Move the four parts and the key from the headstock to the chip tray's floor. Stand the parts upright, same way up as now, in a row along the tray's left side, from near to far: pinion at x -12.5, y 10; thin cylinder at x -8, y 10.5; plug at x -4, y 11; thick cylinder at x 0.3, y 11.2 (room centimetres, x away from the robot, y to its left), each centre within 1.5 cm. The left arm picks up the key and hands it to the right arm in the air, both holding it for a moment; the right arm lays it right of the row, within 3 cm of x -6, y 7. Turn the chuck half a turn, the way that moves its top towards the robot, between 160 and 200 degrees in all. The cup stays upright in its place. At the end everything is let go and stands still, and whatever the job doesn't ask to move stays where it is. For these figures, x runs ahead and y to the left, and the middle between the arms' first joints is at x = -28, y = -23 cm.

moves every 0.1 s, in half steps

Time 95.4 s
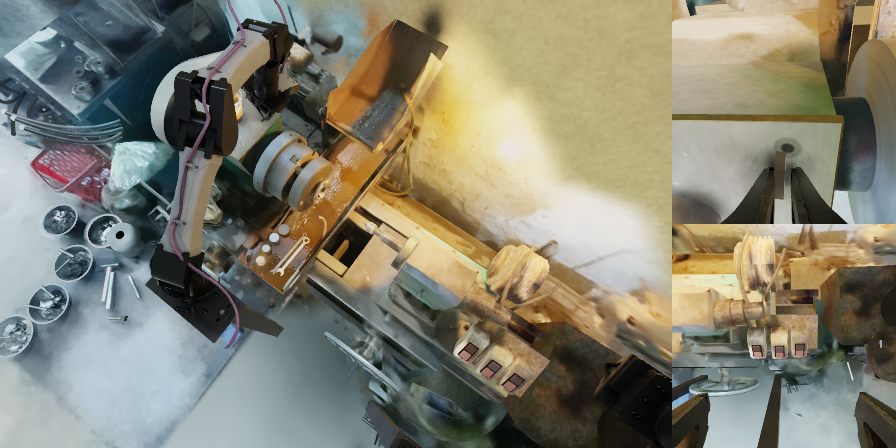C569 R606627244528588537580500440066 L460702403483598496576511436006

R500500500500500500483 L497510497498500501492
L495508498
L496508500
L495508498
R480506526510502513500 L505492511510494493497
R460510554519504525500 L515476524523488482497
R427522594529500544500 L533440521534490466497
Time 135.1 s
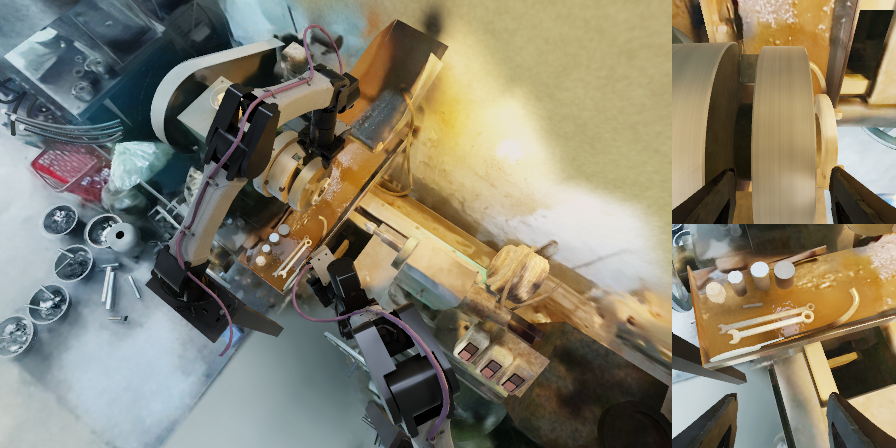C569 R497724304457571556579500561045 L496708372488598484580500441039

L499506498500500500460
L499504498501500502470
L499504498501500502469
L499504498501500502469
L496502491507500497490
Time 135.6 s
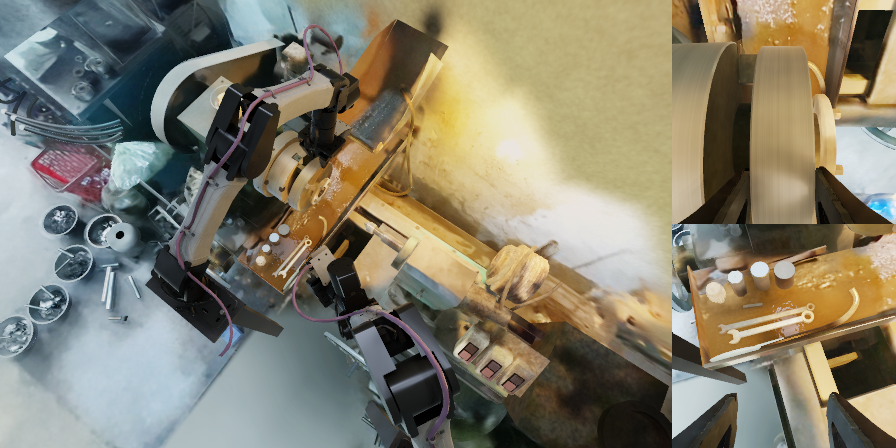C569 R497724304457571556579500561045 L496708371489598484580499441031

L493500483514500492490
L487498475525500483490
L483494470534500477490
L479496465538500473490
L476496463538500473490
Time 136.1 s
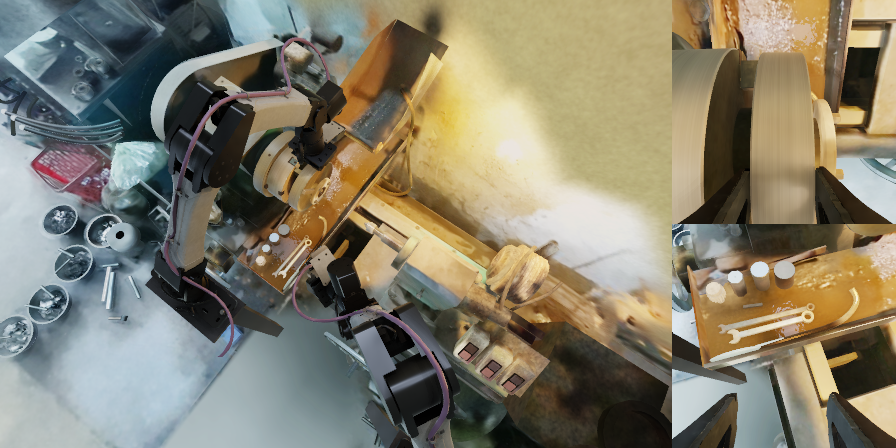C569 R497724304457571556579500561045 L494706369505600507580500441031

L474498459538500473490
L471500458538500473490
L471504456538500473490
L468508455537498474490
L467512453537500474490
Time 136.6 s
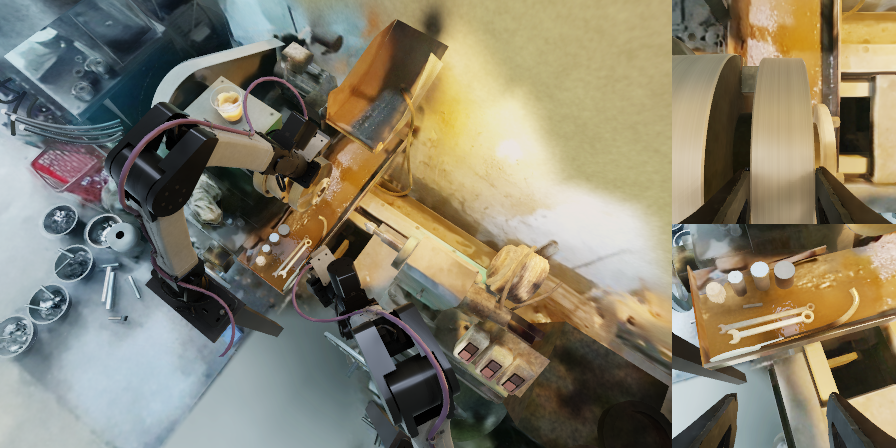C569 R497724304457571556579500561045 L490705363528589537580500441031

L467516453537498474490
L468522455537498474490
L468526455537498474490
L470528459535498474490
L474528463535498474490
